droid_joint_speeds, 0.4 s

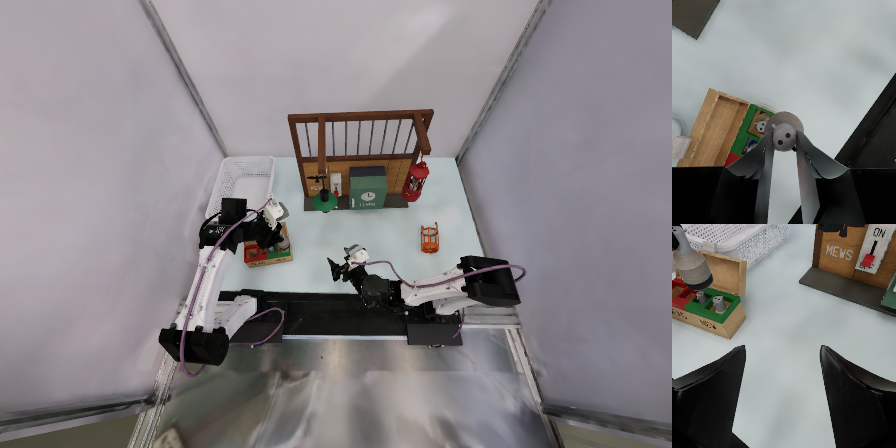R joints 87 76 24 50 53 2, 150 20 192, 83 56 -2, 56 -83 -2, 62. L joints -5 54 58 -59 34 40, 205 214 223, 44 -60 -67, -82 -57 -2, 19. Camera -180 7 961, 50 2 -86, 1 -100 -2

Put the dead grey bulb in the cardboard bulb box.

[0.00, 0.00, 0.00, 0.00, 0.01, 0.00, 0.26, 0.67, 0.00, -0.06, -0.14, 0.15, 0.34, 1.00]
